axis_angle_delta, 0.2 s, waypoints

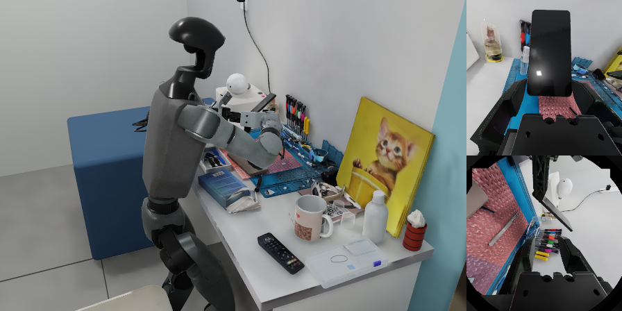R 316 152 142, 30 88 -36, 23 30 93, 36. L 292 281 95, 96 -21 -20, -15 -95 26, 71. Camera -248 -1051 739, 30 82 -49, 94 -35 0

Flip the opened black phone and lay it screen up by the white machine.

right position: 0.0 0.1 0.3; rotation: 0.33 0.88 -0.34 31.3; gripper: 3.7
left position: 0.2 4.3 1.6; rotation: 0.62 0.32 0.72 7.7; gripper: 5.3
